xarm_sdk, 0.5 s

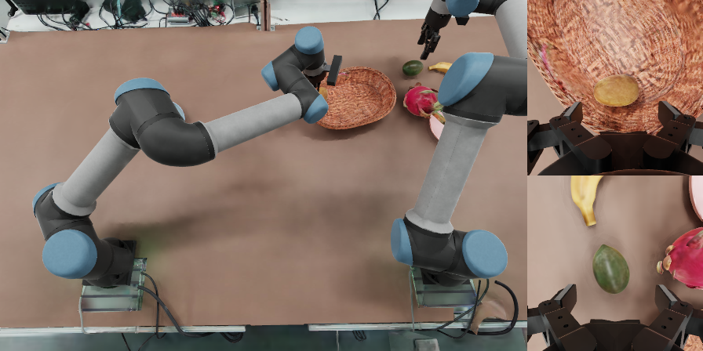R 749 -554 120, -21 3 -98, -97 15 21, 85. L 596 -165 104, 14 -23 -96, -93 29 -21, 85. Camera -101 4 1053, 36 3 -93, 0 -100 -3
right.set_servo_cartesian([748.8, -554.3, 120.2, 167.9, 0.1, -98.7])
right.set_gripper_position(846)
left.set_servo_cartesian([596.3, -165.1, 104.2, -167.8, -9.7, -109.6])
left.set_gripper_position(847)

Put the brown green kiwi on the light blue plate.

right.set_servo_cartesian([748.8, -554.4, 120.1, 167.9, 0.1, -98.7])
right.set_gripper_position(850)
left.set_servo_cartesian([598.7, -170.2, 89.1, -167.7, -14.5, -105.4])
left.set_gripper_position(845)
